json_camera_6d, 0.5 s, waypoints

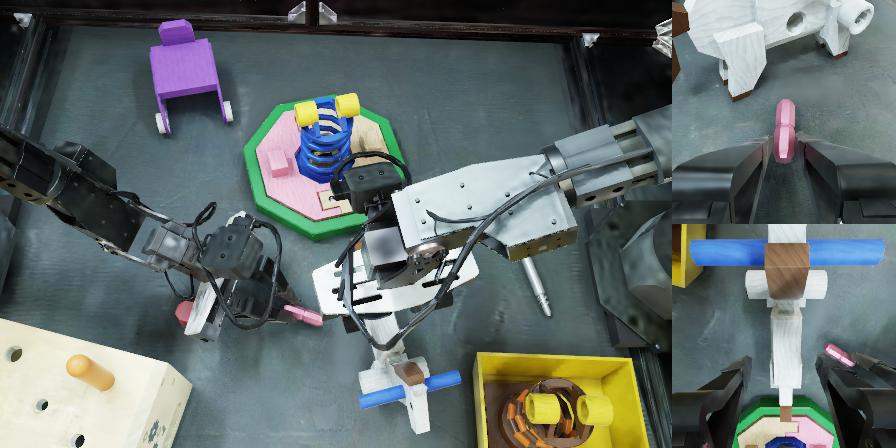R 54 96 611, -4 41 91, -97 21 -14, 54. L -57 103 695, 80 45 40, -27 86 -43, 15. Camera 699, 5 -44 -90
{"right": {"position": [0.054, 0.096, 0.611], "rotation": [0.249, 0.887, -0.390, -0.968, 0.210, -0.139], "gripper": 0.054}, "left": {"position": [-0.057, 0.103, 0.695], "rotation": [0.539, -0.238, -0.808, -0.271, 0.859, -0.434], "gripper": 0.015}}

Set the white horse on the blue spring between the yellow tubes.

{"right": {"position": [0.059, 0.102, 0.637], "rotation": [0.245, 0.888, -0.389, -0.969, 0.217, -0.116], "gripper": 0.054}, "left": {"position": [-0.054, 0.091, 0.668], "rotation": [0.536, -0.240, -0.809, -0.271, 0.859, -0.435], "gripper": 0.000}}
